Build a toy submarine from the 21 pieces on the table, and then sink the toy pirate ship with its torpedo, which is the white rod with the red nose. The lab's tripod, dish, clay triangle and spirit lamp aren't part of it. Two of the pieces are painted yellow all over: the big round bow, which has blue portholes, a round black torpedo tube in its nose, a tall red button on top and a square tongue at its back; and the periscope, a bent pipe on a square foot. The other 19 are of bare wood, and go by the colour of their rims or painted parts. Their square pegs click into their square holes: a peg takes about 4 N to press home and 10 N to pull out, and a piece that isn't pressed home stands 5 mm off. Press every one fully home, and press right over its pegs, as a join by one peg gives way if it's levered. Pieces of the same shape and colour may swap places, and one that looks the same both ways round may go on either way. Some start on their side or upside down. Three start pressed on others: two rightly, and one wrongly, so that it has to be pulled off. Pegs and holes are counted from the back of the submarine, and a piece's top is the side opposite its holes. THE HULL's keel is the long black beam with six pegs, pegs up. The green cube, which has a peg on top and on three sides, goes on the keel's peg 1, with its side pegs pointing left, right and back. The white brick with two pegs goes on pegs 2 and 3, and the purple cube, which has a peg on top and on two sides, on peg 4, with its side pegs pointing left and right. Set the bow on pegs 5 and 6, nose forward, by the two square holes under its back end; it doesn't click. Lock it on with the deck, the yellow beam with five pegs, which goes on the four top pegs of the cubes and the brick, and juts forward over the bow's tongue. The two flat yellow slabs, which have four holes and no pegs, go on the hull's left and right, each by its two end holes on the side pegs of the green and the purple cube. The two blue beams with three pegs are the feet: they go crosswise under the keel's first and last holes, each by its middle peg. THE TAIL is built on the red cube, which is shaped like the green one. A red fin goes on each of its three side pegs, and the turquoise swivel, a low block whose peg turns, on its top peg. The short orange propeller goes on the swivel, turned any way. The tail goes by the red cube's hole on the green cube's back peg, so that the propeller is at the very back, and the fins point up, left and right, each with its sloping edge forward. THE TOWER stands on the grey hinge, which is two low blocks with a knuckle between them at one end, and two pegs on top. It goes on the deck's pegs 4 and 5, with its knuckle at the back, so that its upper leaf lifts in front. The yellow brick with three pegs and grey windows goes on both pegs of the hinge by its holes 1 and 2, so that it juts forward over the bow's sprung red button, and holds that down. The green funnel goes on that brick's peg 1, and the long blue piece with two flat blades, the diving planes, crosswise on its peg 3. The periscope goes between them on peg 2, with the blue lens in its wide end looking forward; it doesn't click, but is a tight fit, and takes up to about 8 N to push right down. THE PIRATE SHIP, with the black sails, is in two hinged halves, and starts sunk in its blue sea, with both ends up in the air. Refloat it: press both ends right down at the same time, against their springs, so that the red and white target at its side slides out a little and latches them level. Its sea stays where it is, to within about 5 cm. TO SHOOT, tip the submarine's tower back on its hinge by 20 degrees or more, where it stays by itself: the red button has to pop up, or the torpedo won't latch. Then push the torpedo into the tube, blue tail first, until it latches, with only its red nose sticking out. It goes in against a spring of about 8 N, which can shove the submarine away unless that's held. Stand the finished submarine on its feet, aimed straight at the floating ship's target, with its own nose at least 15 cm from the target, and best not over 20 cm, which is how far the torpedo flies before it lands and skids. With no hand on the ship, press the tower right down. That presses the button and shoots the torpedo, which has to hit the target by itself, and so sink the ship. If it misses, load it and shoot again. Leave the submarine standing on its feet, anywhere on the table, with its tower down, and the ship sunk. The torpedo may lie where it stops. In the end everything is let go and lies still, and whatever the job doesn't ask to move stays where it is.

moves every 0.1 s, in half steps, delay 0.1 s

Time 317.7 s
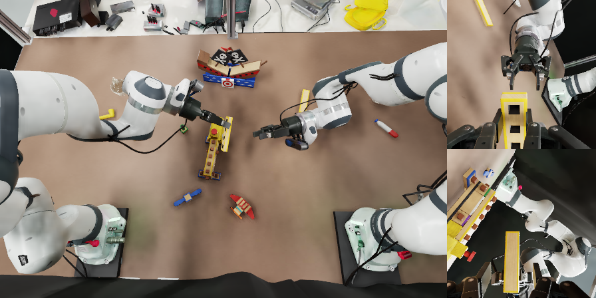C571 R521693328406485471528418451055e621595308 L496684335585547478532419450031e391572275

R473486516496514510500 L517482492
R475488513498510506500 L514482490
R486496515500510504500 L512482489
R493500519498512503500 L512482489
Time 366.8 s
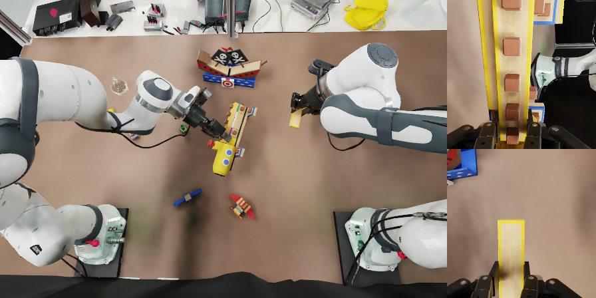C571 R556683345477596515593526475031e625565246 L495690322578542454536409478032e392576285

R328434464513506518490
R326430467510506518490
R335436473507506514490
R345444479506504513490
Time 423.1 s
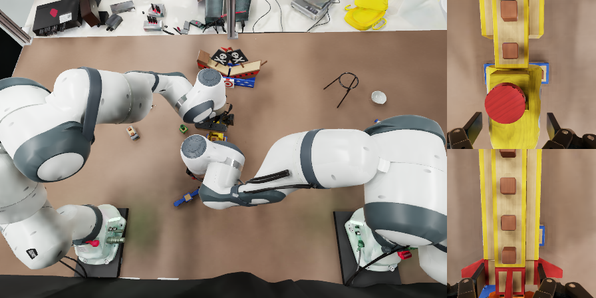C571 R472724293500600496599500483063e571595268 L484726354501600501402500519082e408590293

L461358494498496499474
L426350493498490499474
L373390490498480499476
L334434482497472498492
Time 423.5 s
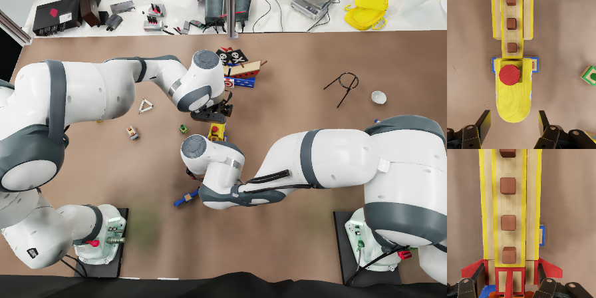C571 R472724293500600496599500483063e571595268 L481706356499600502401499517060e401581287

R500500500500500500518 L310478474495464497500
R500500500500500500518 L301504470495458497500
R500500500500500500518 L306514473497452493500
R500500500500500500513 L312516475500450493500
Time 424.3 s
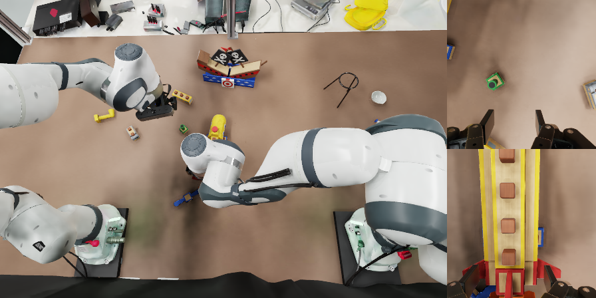C571 R473723293500600495599499483081e571594268 L429703356496600499402496479056e379568274

R576360534502510501500 L328512476503454492500
R618368549502516501500 L335514473504456493500
R659396559500522500500 L353522466504464493500
R683418560500526500500 L371530460506470494500
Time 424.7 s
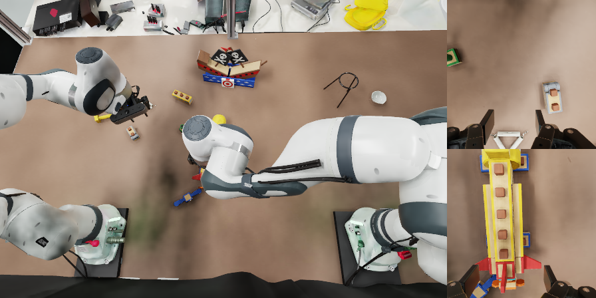C571 R480704301500600498598499478081e582584266 L399705355498600498411497455056e370566268

R688432556497530501500 L403540459505478496500
R686436550496534502500 L427550463505486496500
R680436549498536503500 L458548473505492496500
R676434548500536504500 L479548484
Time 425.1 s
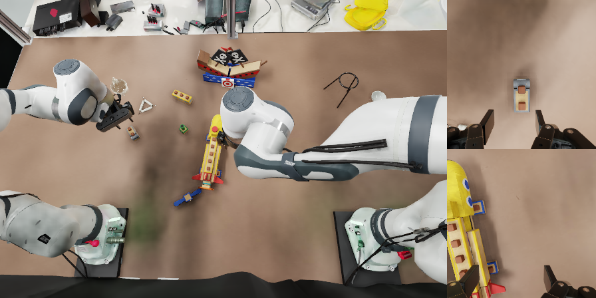C571 R507694314502600499593497464081e599573263 L384711351499600498417498444056e367566267

R671432548500538504500 L491536492
R670432547498538506500 L495526497
R667432550500538504500 L496518500
R666434552501538506500 L497512501
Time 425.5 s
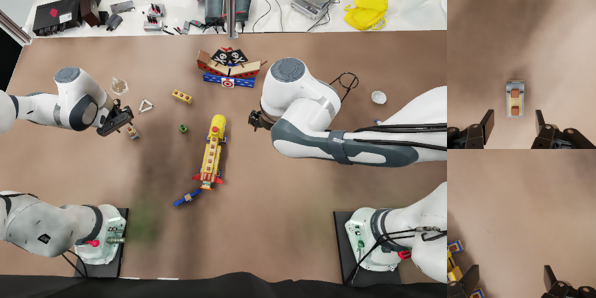C571 R533685326502600499585497447081e615567257 L382715349499600498418498443056e367566269

R664436555502536504500 L497508501
R663436557503534502500 L497508498
R651440554503528502500 L498506496
R637444549503524502500 L499504497
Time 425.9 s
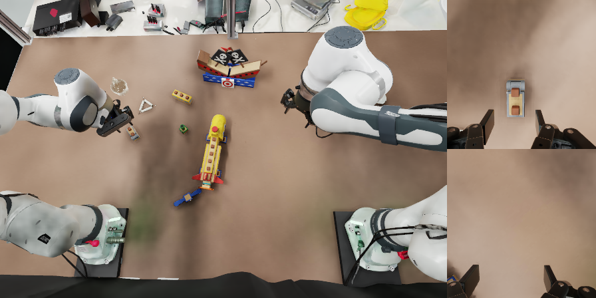C571 R558676336501600498574498432081e629565251 L382716350500600500417499444056e367566269

R612454541503516502500
R593460533503510502500
R569470523503506502500
R553476517
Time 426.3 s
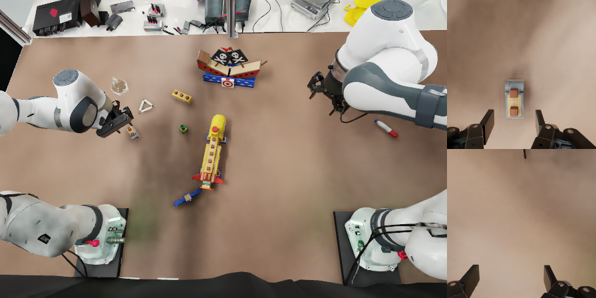C571 R576669344501600499566499425081e635565247 L382716349500600500418500443056e367566269

R531484508
R513488501
R504490498
R500492496
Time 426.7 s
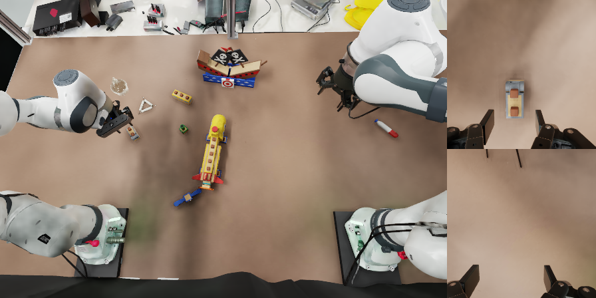C571 R581668346500600499564499423081e637565246 L382716349500600500418500443056e367566269

R500492496
R499492497
R499492497
R500494496
R499496494
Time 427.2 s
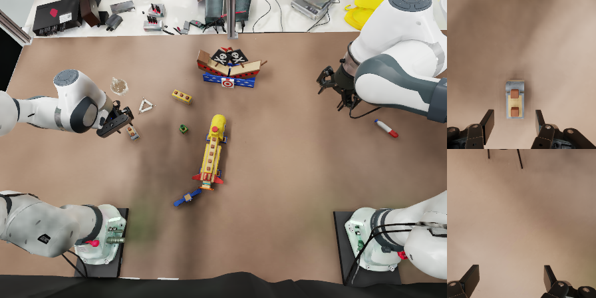C571 R582667346500600500565499424081e637565245 L382716349500600500418500443056e367566269

R499500494
R498502496
hold
hold
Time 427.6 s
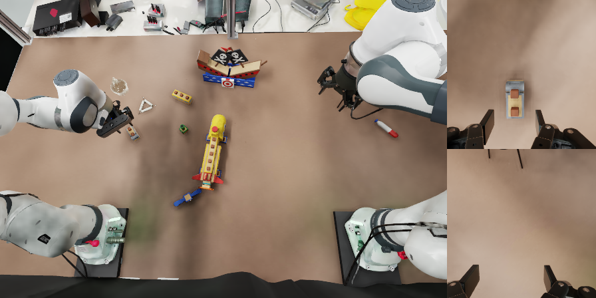C571 R582666346500600500566500424081e638565244 L382716349500600500418500443056e367566269

hold
hold
R500500504
R500500504
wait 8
Le500500500
Le500500500
Le500500500
Le500500500
hold
hold
hold
hold
L500514500
L500528500
L502540501
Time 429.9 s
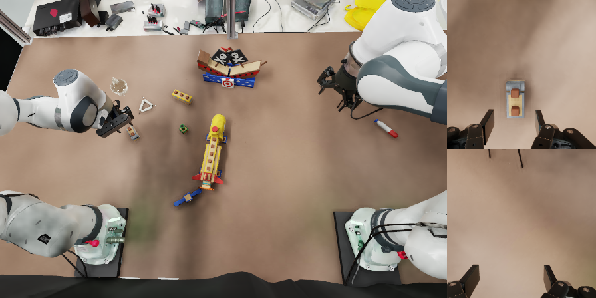C571 R582666345500600500566500425081e638565244 L382717349500600500418500443056e368566270

L501548503
L501550503
L500548504
L501544506
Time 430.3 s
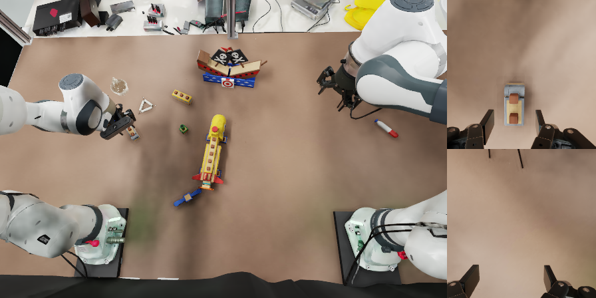C571 R582666346500600500566500425081e638565245 L382721349500600499418500442056e369567274

L503542507
L503538507
L506536506
L506534506
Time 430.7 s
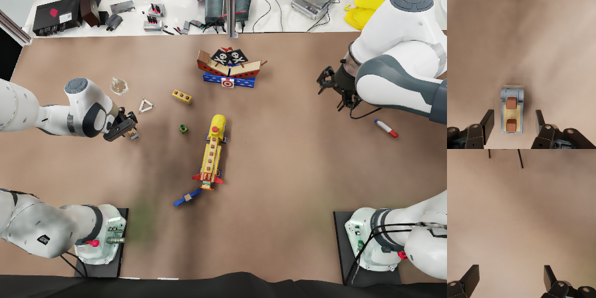C571 R581666346500600500566500424081e638565245 L382727349500600499419500442056e372569280

L507532504
L504524505
L504522505
L502522504
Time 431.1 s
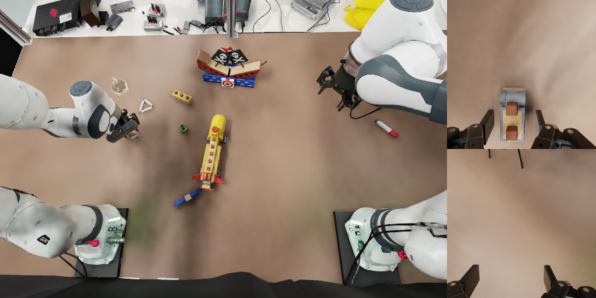C571 R581666346500600500566500424081e638565245 L382731349500600499418499442056e374571284

L502520504
L502520504
L501518503
L500516504
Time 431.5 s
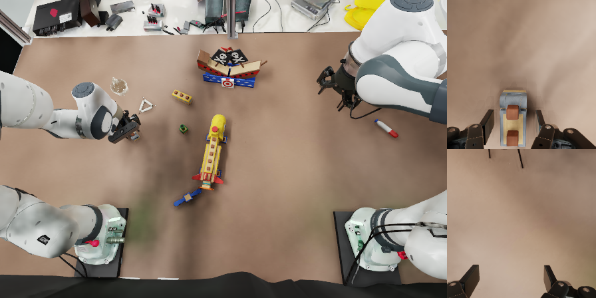C571 R581666346500600500566500424081e638565245 L383733349500600499418499442056e375573286

L500512504
L500508504
L501506503
L499506502
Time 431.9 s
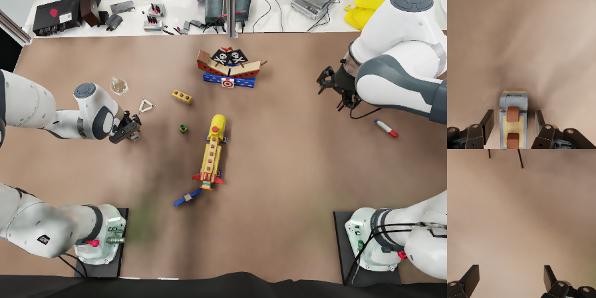C571 R581666346500600500566500424081e638565245 L383734349500600499418499442056e376573287

L499506502501502498460
L497506501501502498460
L497504501500502500460
L500502500500502500463
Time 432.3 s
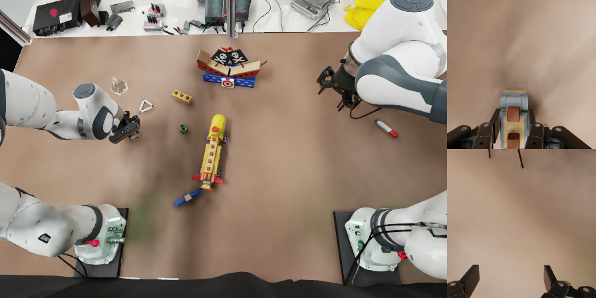C571 R581666346500600500566500424081e638565245 L383735350500600499418500443037e376573288

L500500500500502500468
L500500500502502501468
L500500500502500501468
hold
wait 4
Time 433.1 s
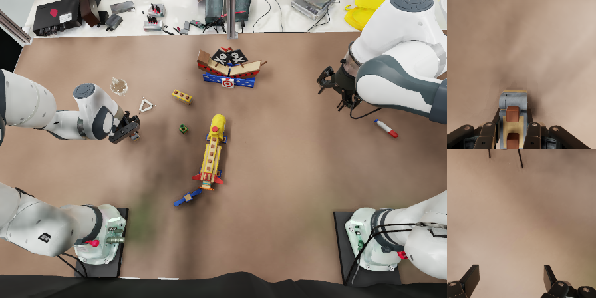C571 R581666346500600500566500424081e638565245 L383735350500600500418500443032e375574288

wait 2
L500502496
L500502496
L500502496
L500500496
L500500496
L500480496
L500458496
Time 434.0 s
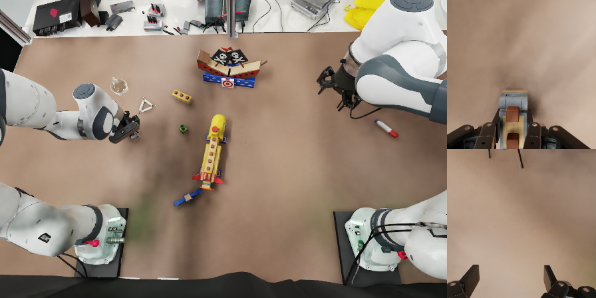C571 R581666346500600500566500424081e638565245 L383735350500600500418500443032e375573288

L524424489497504501490
L547392482498506499490
L594380468497516498490
L627380458498522496490
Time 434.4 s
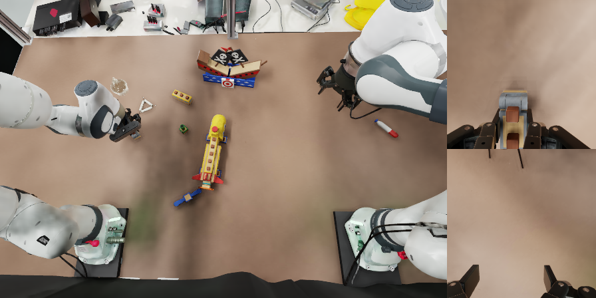C571 R581666346500600500566500424081e638565245 L387729350498600500416499446032e375571283

L650398447498530496490
L660416439498536499490
L659430440497542501490
L658436446496544502490
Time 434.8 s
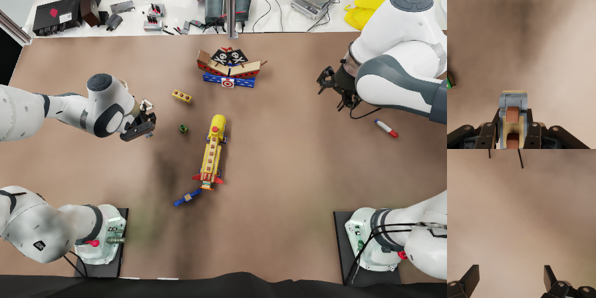C571 R581666346500600500566500424081e638565245 L407717346501600501409501458032e373567271

L657434455496546502490
L660432462496546502490
L660432465496546502490
L662434466496546502490
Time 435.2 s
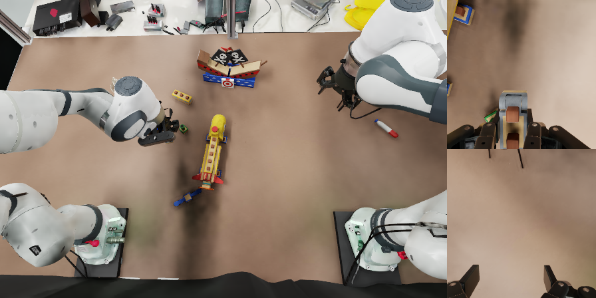C571 R581666346500600500566500424081e638565245 L435709336501600501401501483032e377566266

L661440467496544502490
L659446471496542502490
L648458476495536504490
L638468481495530504490
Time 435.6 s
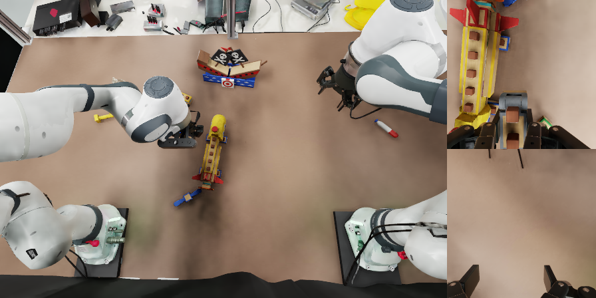C571 R581666346500600500566500424081e638565245 L457701330502600501400502502032e381567265

L609492493494522506490
L584512502497516505490
L549528512497510505490
L525534516497506505490
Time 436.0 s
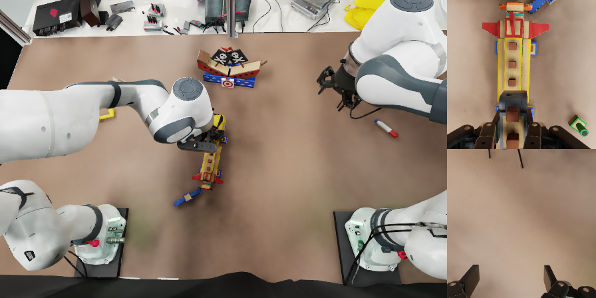C571 R581666346500600500566500424081e638565245 L476700325502600500401502515032e390570270

L513520518
L508504517
L506490516
L505482515
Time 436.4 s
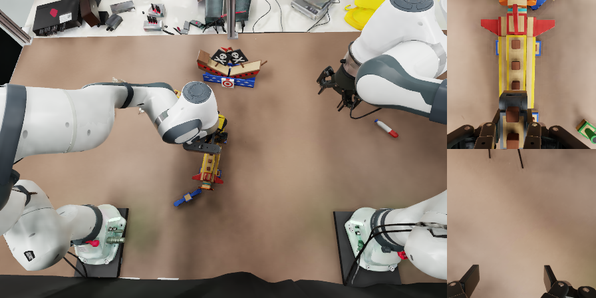C571 R581666346500600500566500424081e638565245 L478705326500600499401501516032e394573273

L501484513
L496490507
L492494502
L494498498
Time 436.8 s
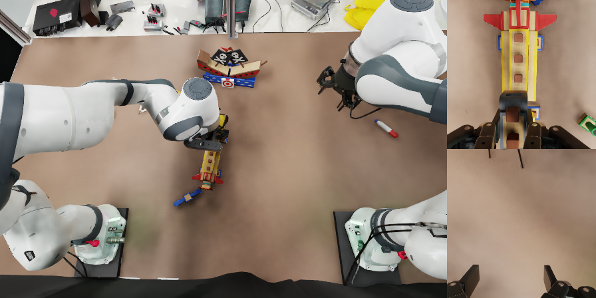C571 R581666346500600500566500424081e638565245 L479704328501600500401501516032e394573274

L496500495
L499500494
L500500496
hold
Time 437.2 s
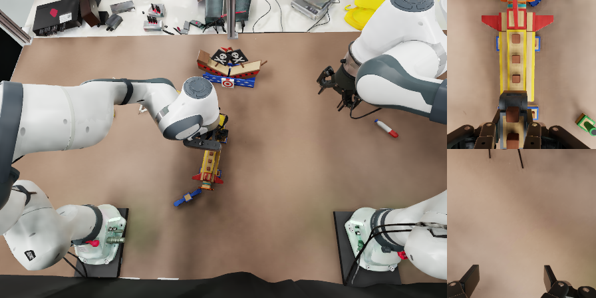C571 R581666346500600500566500424081e638565245 L479703328500600499401500517032e394573274

hold
hold
hold
Le500500500
Le500500500
L501500498e500500500
Le500500500
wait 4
L501510503
L501520506
L500526507
L502532508
L504532509
